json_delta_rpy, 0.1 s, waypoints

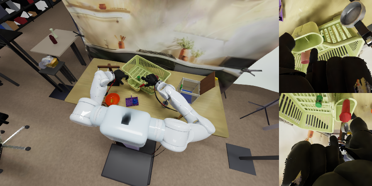R 433 2 265, -6 67 -74, -82 -45 -34, 40, tips 6 -114 210, 6 -173 194, -4 -126 111, 10 -126 101, 20 -115 89. L 426 196 229, -10 -41 -91, 97 -25 1, 45, tips 0 129 201, 10 180 193, -1 135 104, 16 126 89, 28 121 85. Camera -138 -92 1042, 50 12 -86, 24 -97 0

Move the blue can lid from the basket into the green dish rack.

{"right": {"position": {"x": -33.5, "y": 3.5, "z": -6.9}, "rotation": {"roll": 0.0, "pitch": -0.3, "yaw": 0.9}, "grip": 0.44, "thumb": {"thumb_x": 0.2, "thumb_y": -0.1, "thumb_z": 0.0}, "index": {"index_x": 0.1, "index_y": 0.1, "index_z": -0.1}, "middle": {"middle_x": -0.1, "middle_y": 0.0, "middle_z": -0.1}}, "left": {"position": {"x": 0.1, "y": -0.5, "z": 0.0}, "rotation": {"roll": -0.1, "pitch": -0.2, "yaw": -0.4}, "thumb": {"thumb_x": -0.3, "thumb_y": -0.4, "thumb_z": 0.1}, "index": {"index_x": -0.2, "index_y": 0.3, "index_z": 0.1}}}
